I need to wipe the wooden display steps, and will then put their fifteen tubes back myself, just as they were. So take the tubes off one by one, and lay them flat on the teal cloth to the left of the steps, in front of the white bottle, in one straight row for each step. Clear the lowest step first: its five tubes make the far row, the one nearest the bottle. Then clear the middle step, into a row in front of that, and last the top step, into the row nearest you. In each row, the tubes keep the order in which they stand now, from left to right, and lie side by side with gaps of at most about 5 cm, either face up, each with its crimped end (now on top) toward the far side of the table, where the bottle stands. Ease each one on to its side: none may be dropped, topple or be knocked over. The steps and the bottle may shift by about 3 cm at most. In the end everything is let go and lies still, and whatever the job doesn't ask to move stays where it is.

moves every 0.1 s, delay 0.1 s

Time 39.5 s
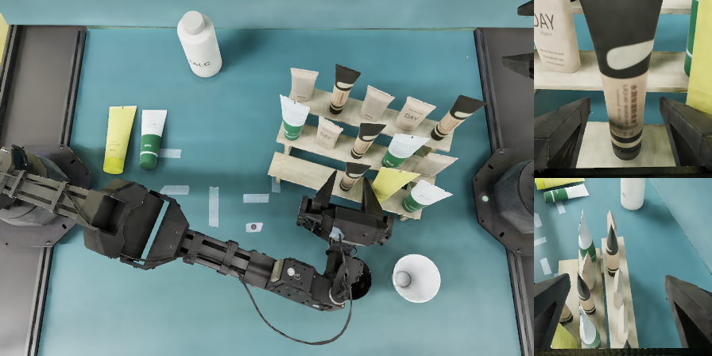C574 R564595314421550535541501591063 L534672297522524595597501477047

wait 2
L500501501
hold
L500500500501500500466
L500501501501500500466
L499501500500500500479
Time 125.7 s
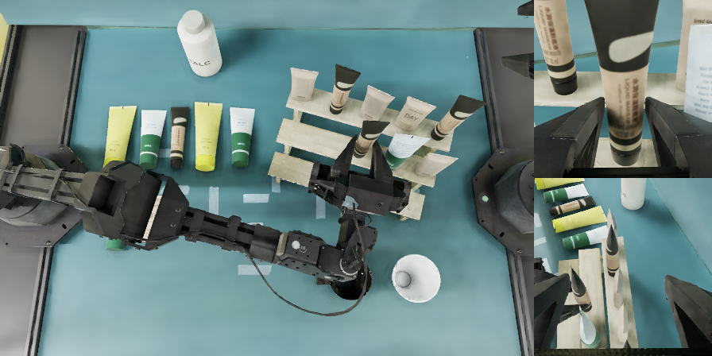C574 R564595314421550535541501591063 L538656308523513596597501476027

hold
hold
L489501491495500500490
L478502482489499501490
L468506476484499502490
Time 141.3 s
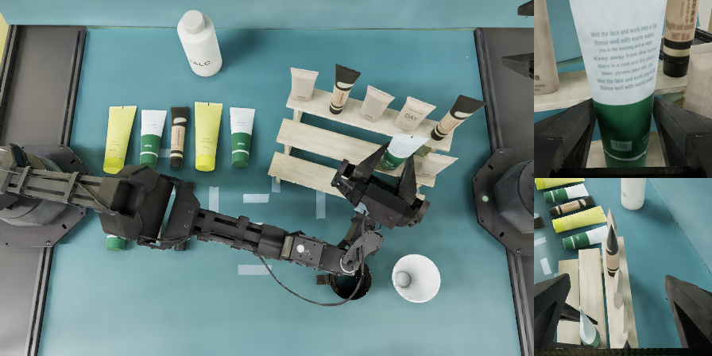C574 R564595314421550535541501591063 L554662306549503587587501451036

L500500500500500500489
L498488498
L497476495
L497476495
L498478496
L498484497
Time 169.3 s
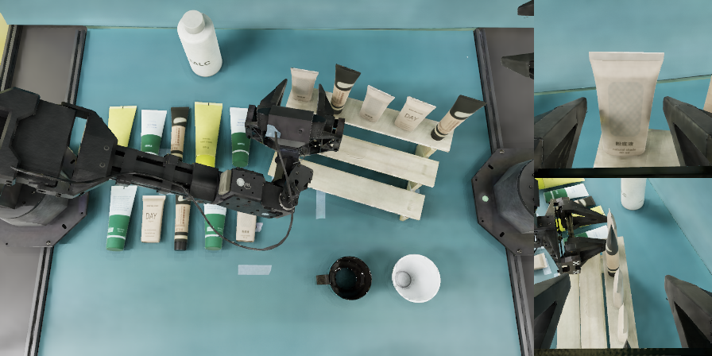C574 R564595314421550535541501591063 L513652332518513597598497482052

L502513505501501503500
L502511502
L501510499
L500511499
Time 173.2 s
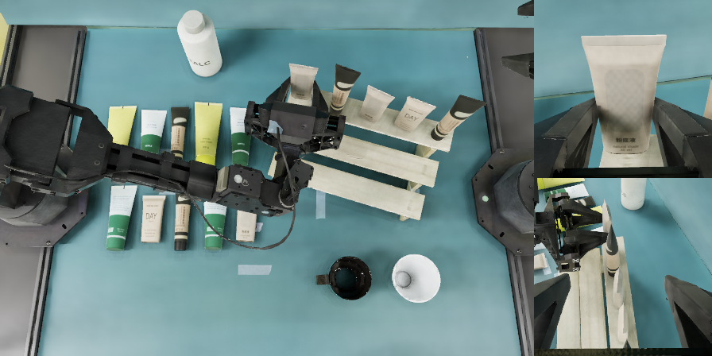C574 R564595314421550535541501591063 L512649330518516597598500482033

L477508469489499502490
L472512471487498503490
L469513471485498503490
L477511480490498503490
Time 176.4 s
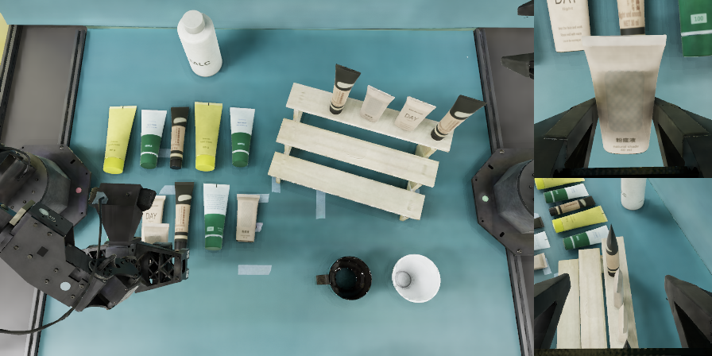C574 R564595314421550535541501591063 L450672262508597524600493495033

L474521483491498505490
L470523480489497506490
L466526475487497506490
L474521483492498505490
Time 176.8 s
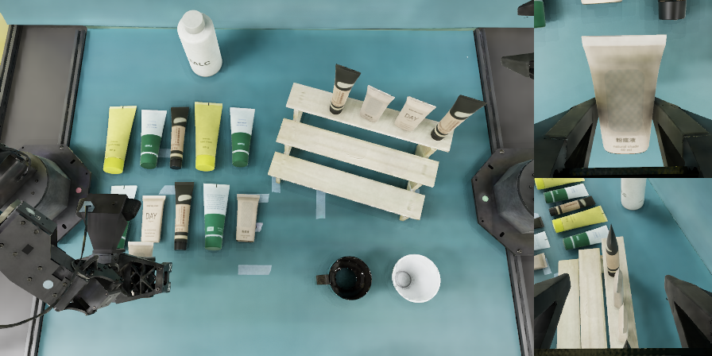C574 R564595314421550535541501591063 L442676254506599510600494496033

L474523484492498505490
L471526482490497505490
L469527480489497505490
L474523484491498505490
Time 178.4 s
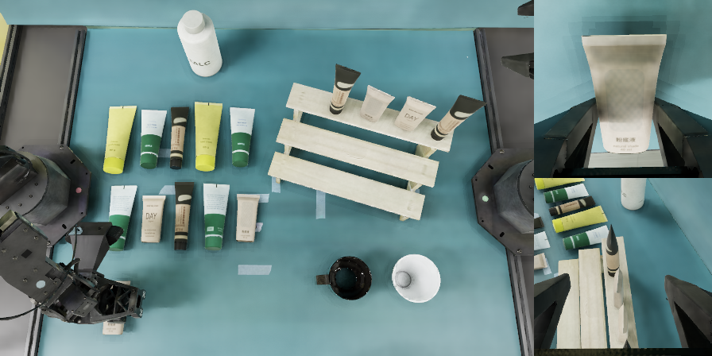C574 R564595314421550535541501591063 L428691239504598481600496499033

L491513507503498505490
L492513507503498504490
L492512507503498504490
L494509505502499503490
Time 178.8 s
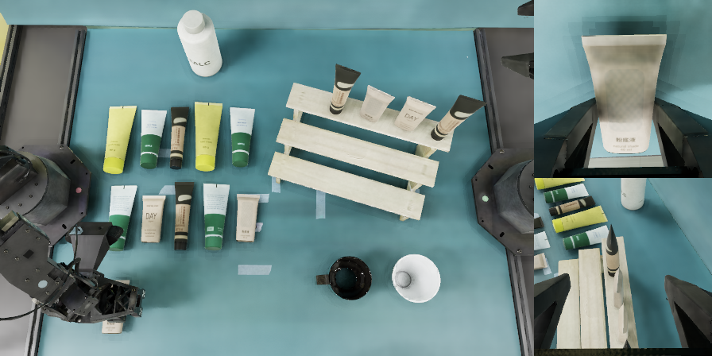C574 R564595314421550535541501591063 L427693240502598482600498499033

L496506503
L498503502
hold
hold
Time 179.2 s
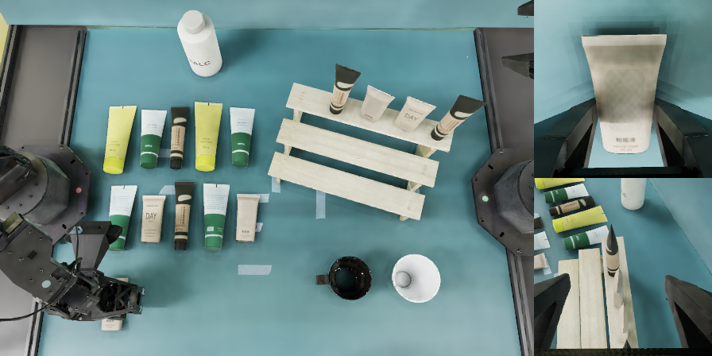C574 R564595314421550535541501591063 L426694240500599483600500500033

hold
L499500500500500500523
L500500500500500500523
L500501500500500501516
hold
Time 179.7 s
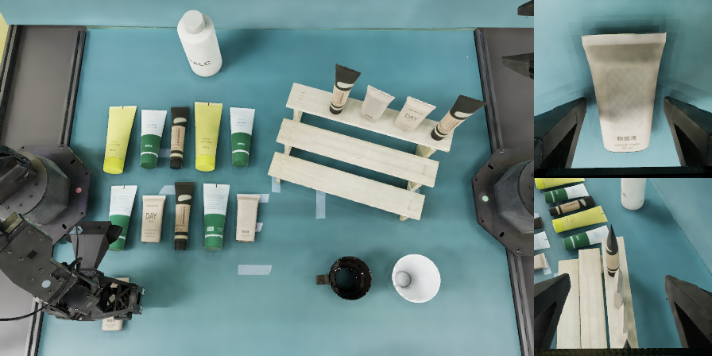C574 R564595314421550535541501591063 L426694240500598483600500500053

hold
hold
hold
L502493499
L504485496
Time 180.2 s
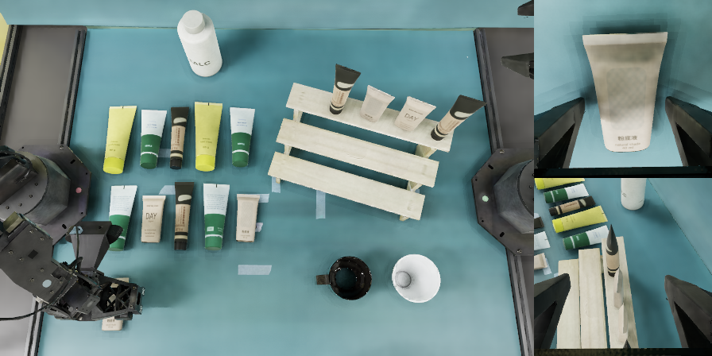C574 R564595314421550535541501591063 L426694240500599483600500500055

L511469502505501498500
L518455508508501496500
L526458516511502496500
L532467520513503495500
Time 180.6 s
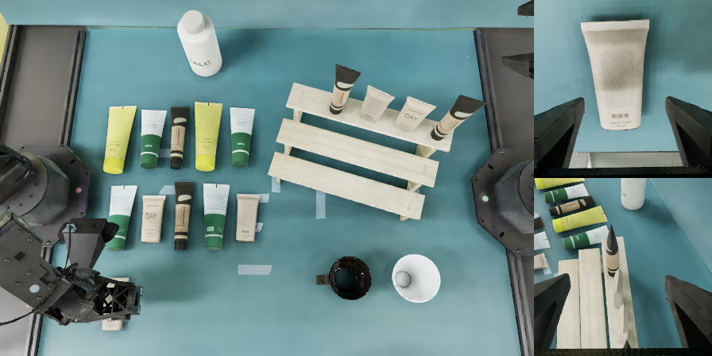C574 R564595314421550535541501591063 L428685243499600491600501498055

L535474521514502495500
L536477521514502495500
L536479522514502496500
L536480522513503496500
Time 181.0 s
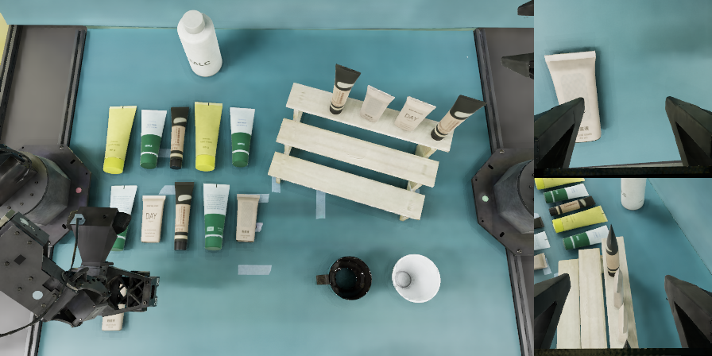C574 R564595314421550535541501591063 L439677251503600509600497495055

L537480522513503495495
L538480523514503495495
L538481524514503495500
L538481524514503495500
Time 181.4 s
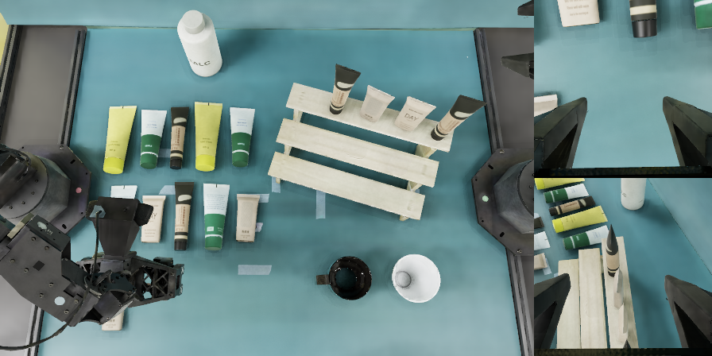C574 R564595314421550535541501591063 L450672259507596526600495491051

L538481524515503495500
L538480523515503495500
L537480524514503495500
L538480524514503495500
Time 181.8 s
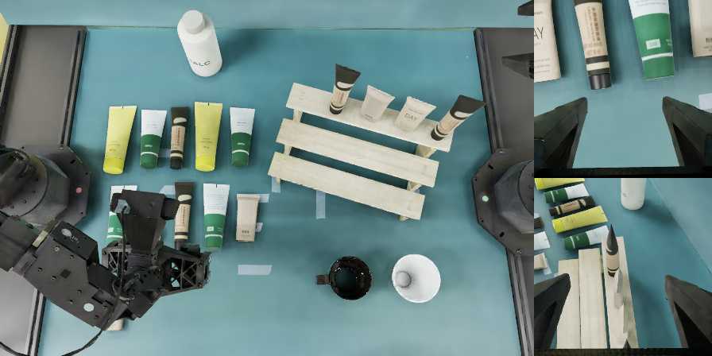C574 R564595314421550535541501591063 L462667267511590543599494487051

L538480525514503495500
L538480525514503495500
L538479525515504495500
L538479525515504495500
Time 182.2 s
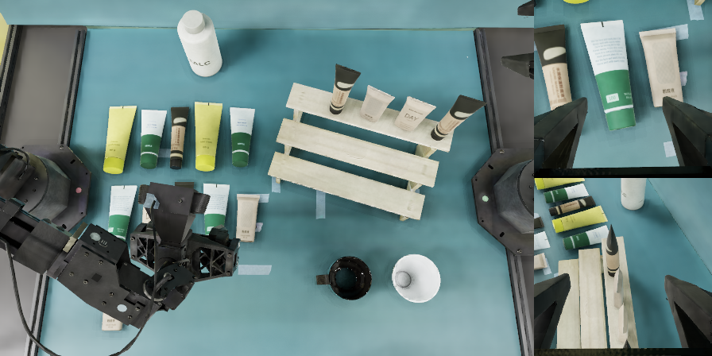C574 R564595314421550535541501591063 L473663276515581557598494482051

L538479524515504495500
L538478525515503494500
L538477525514503494500
L538477526514503494500
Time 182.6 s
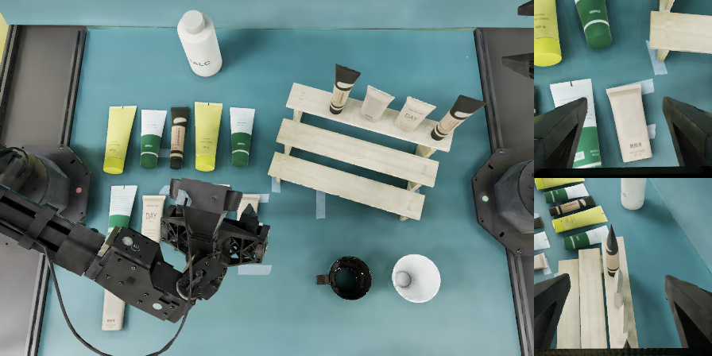C574 R564595314421550535541501591063 L485659284520568570597495477051

L538477527515503494500
L538477527515504494500
L537477526515504494500
L538477526515504494500
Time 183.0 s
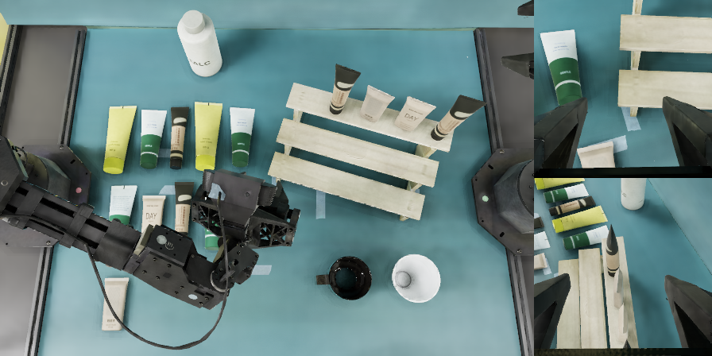C574 R564595314421550535541501591063 L497656293525554580596497473051

L538476526515504494500
L537476526515503494500
L537476527515503493500
L536476527515504494500
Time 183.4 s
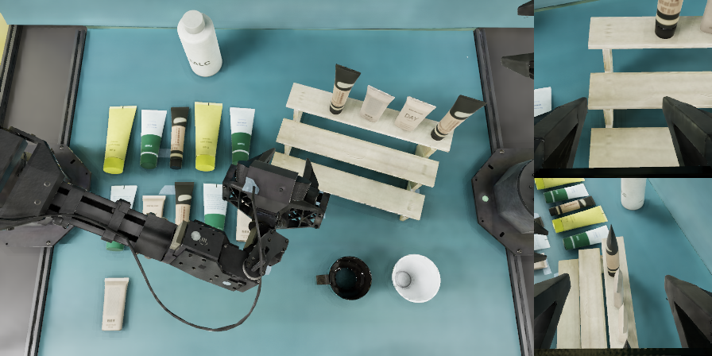C574 R564595314421550535541501591063 L509652301529538588595499469051

L525478518510503495500
L521480516509503494500
L521481515510503494500
L521482516510503494500
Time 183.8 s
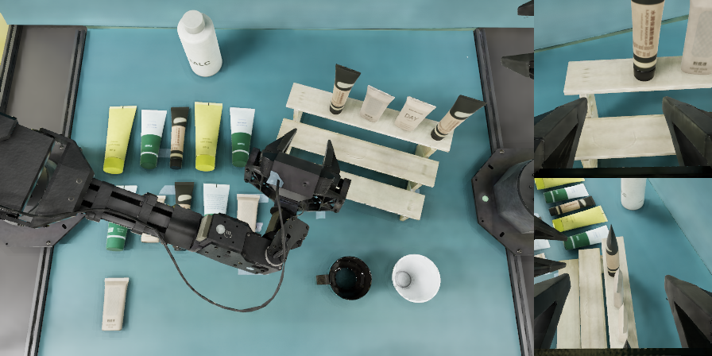C574 R564595314421550535541501591063 L517651308533526591594502466051

L518482515508502494500
L515481512507502494500
L512481509505502495500
L509483507503502495500
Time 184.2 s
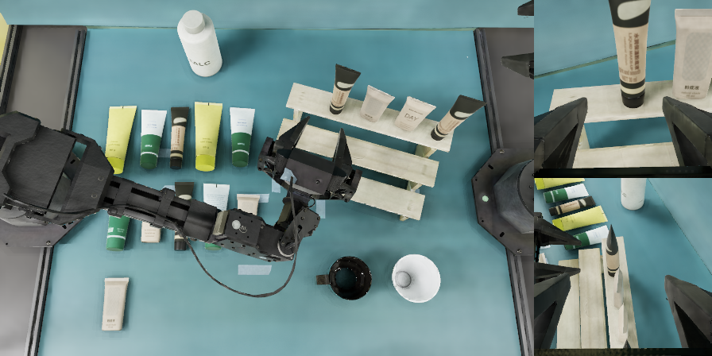C574 R564595314421550535541501591063 L522650313535517592593504464051

L507484508501501495500
L507486508501501495500
L506486509501500495500
L507486508500500496500
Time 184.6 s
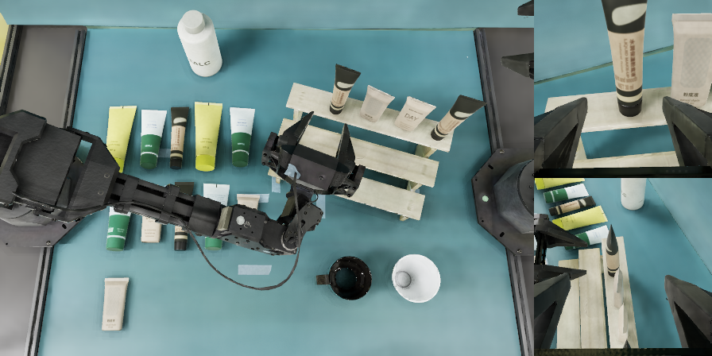C574 R564595314421550535541501591063 L523651315535515592593504464051

L506484506500501496500
L504484504500501495500
L503483502501501496500
L503483501501501496500
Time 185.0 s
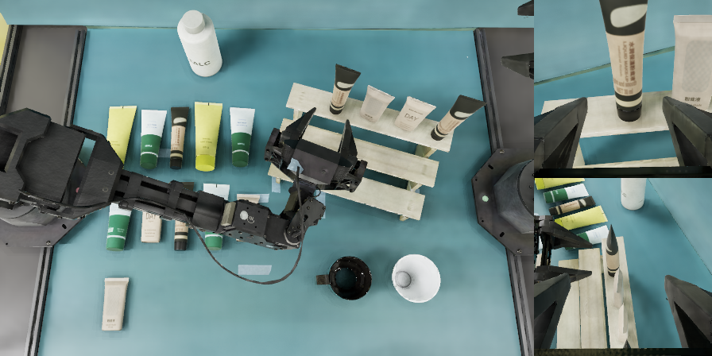C574 R564595314421550535541501591063 L524652317535515592593504464051

L503484501500501496500
L503484501500501496500
L502485501500500496500
L501485500500500497500
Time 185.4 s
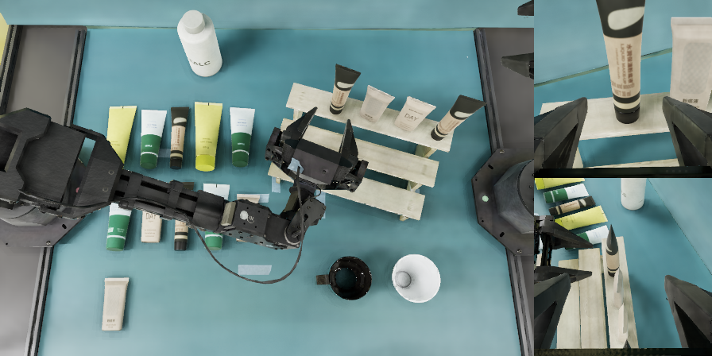C574 R564595314421550535541501591063 L524651317536515592593504463051

L500487500
L500492501
L500496501
hold
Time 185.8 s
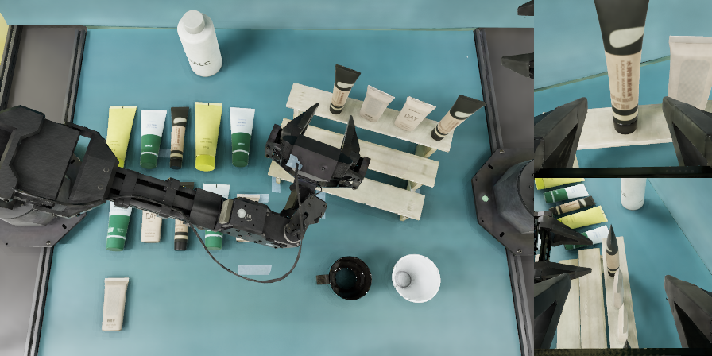C574 R564595314421550535541501591063 L525648317537514592593501463051

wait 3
L502504508
L503507515
L503510517500501500500
L504513517
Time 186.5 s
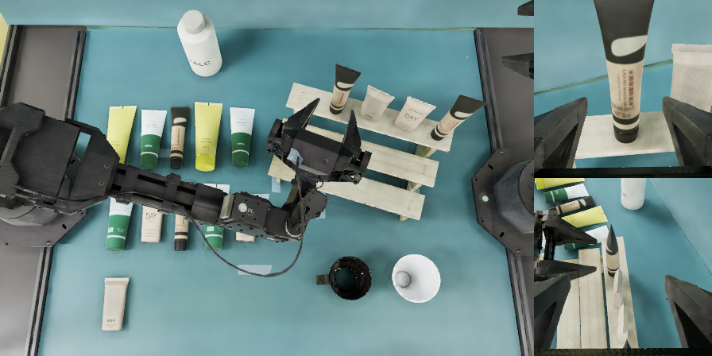C574 R564595314421550535541501591063 L525647320537513592593500463051

L504514513
L504515509
L503516506
L504517505
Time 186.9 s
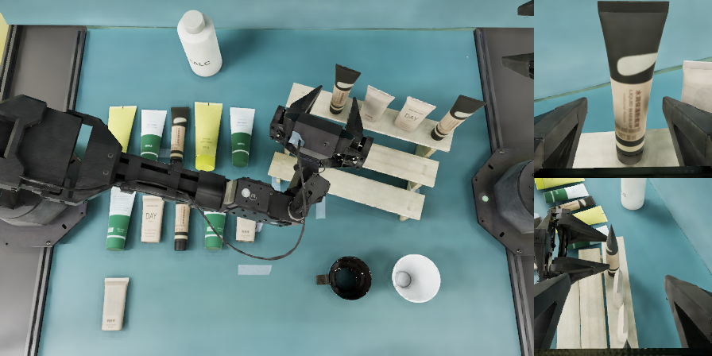C574 R564595314421550535541501591063 L526648325537513592593499463051

L505516505
L506515505
L506514506
L505514504
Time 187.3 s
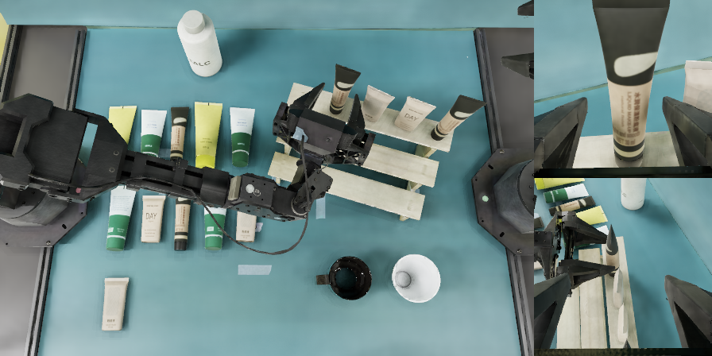C574 R564595314421550535541501591063 L528649327537513592593499463051

L503512501
L502512499
L502512499
L502512499
L501512499
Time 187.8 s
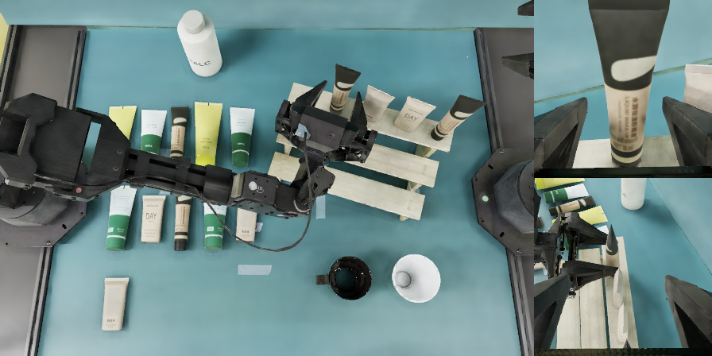C574 R564595314421550535541501591063 L529650328537513592593499463051

L501510499
L500506499
L500503499
hold
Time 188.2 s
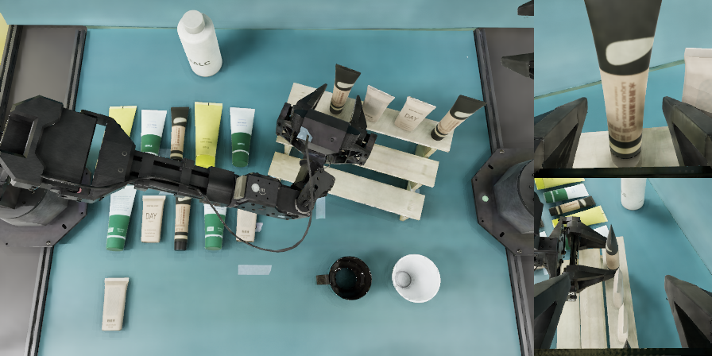C574 R564595314421550535541501591063 L529652328537513592593500462051

hold
L500502499500500500462
L500501499500500500462
L500501499500500500475
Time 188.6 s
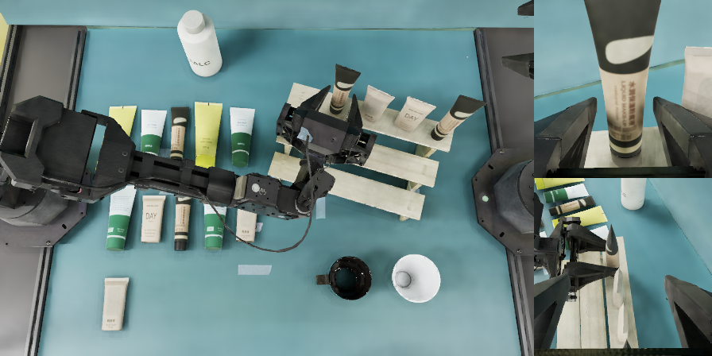C574 R564595314421550535541501591063 L529652328537513592593501462027

L500500499500500500487
L499500500500500500487
L499500500500500500487
L499488497
L497476495
L497477495
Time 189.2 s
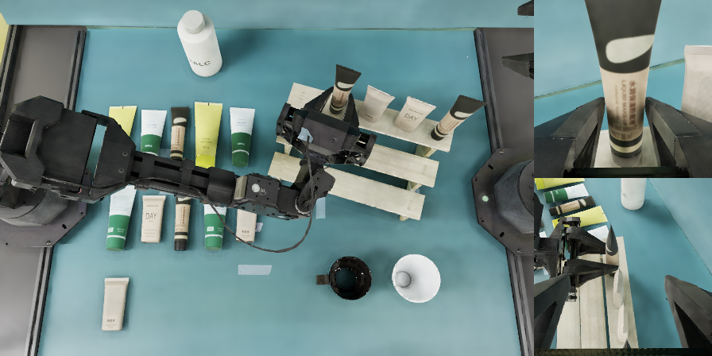C574 R564595314421550535541501591063 L529652328537514592593502463026

L499479496
L500485497
L500486499
L500486499
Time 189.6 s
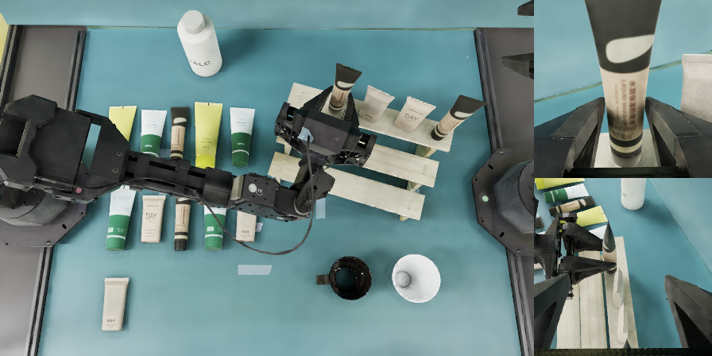C574 R564595314421550535541501591063 L528650327537514592593503463026

L500486499
L500489499
L500494499
L500497499
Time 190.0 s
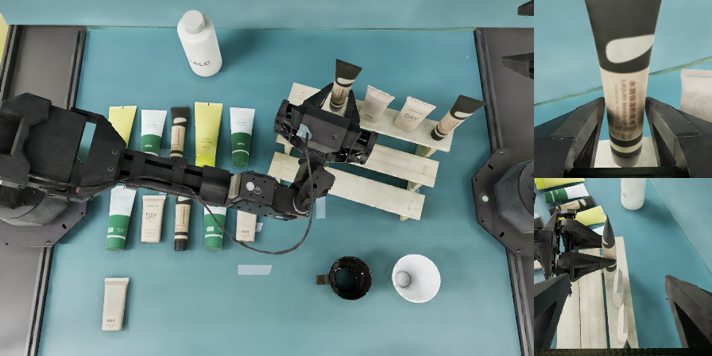C574 R564595314421550535541501591063 L528647327537513592593501463026

hold
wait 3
L491502488496499501490
L482503476492498502490
L480504472491498502490
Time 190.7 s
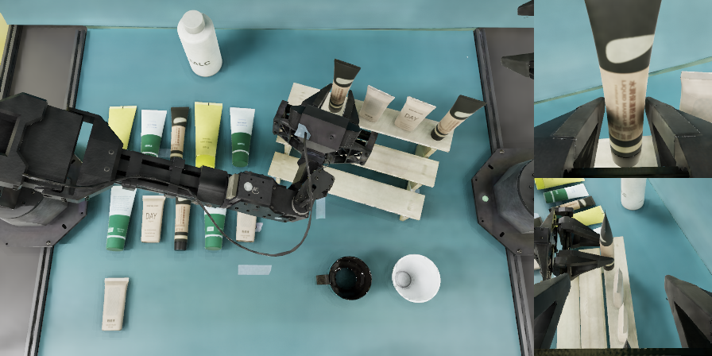C574 R564595314421550535541501591063 L527646325536516592593499464026

L477509471489499503490
L472514473487498504490
L469515473485497504490
L478512482490497504490
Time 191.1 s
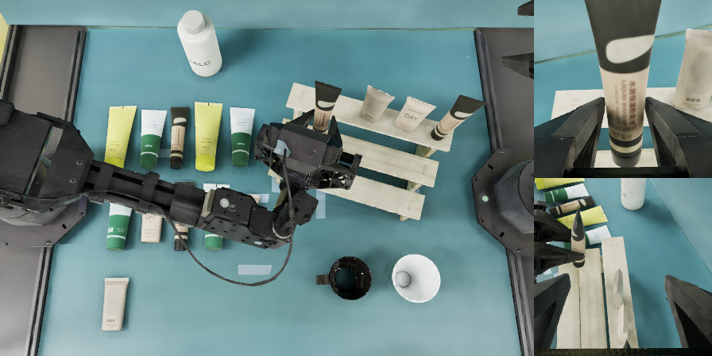C574 R564595314421550535541501591063 L519647314534530589594496465026

L478514481490497504490
L474517479488497505490
L469518474486497505490
L478514481491498503490
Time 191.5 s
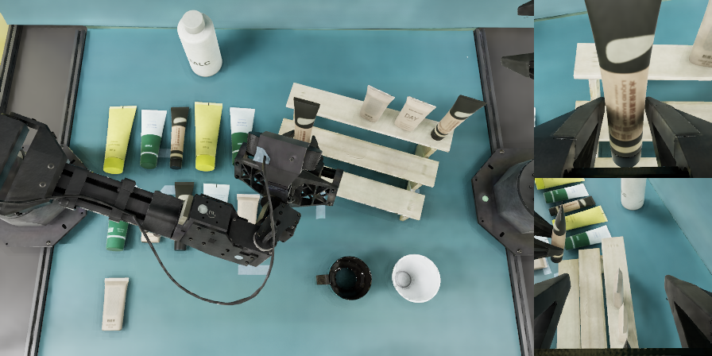C574 R564595314421550535541501591063 L511650306531543585595494469026

L478516481491498503490
L474519479488497504490
L469520475486497505490
L477516481491498504490
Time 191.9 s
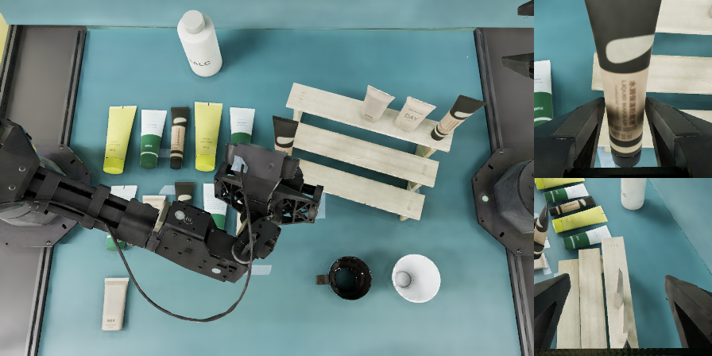C574 R564595314421550535541501591063 L502653297527557577596492473026

L476517481490498504490
L472520480488497505490
L469521475486496505490
L478518481491498504490
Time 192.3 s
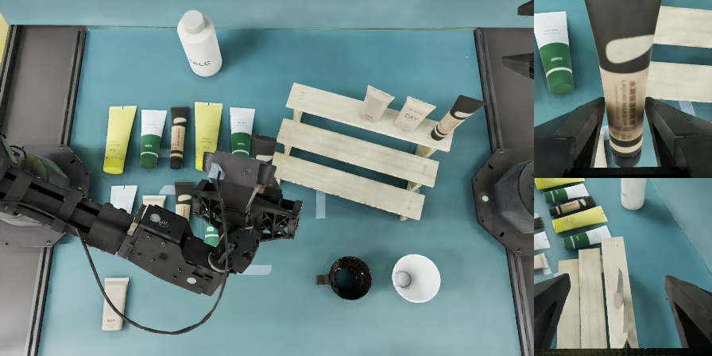C574 R564595314421550535541501591063 L495656291524567570597491476026

L477519481491498504490
L473521479488497505490
L469522475486497505490
L477519482491498504490
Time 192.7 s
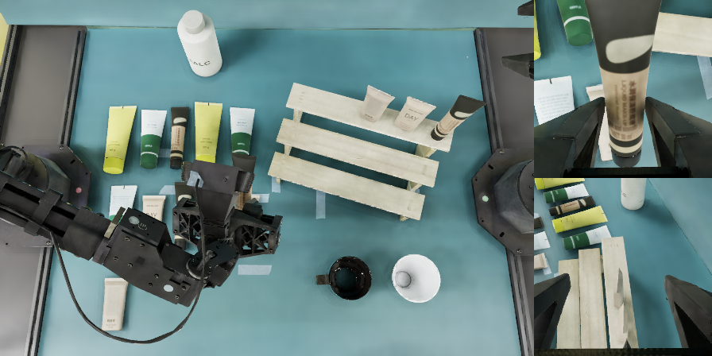C574 R564595314421550535541501591063 L487659283521577560597490479026

L477520481491498505490
L473522479489497505490
L468524475486496505490
L476520482491497505490
